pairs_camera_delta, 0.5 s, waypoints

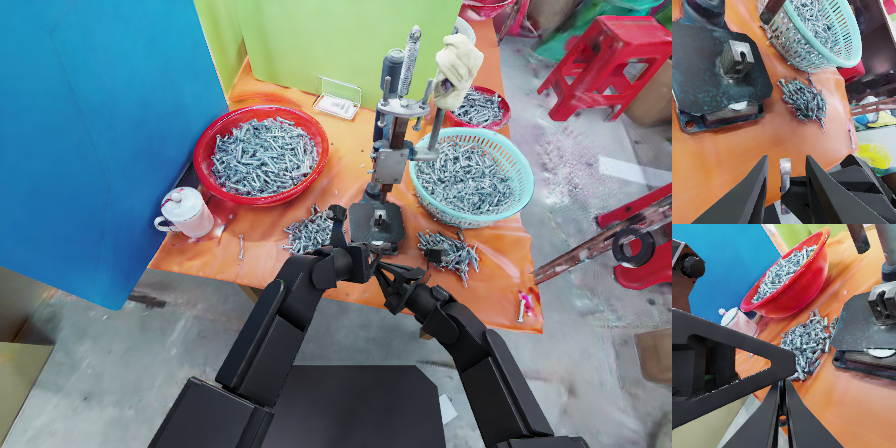R 82 85 599, -70 -51 50, 63 -10 77, 5. L 72 61 601, 70 -11 70, 71 -2 -71, 29. Base. Camera 674, 0 -50 -87

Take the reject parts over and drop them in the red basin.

R: rotation rx=+0.1 ry=+0.0 rz=+0.0 grip=-5 | L: position x=-4 y=-1 z=+3 rotation rx=+0.2 ry=-0.5 rz=+0.5 grip=+1 | base forward=+0 left=+0 turn_left=+0.0
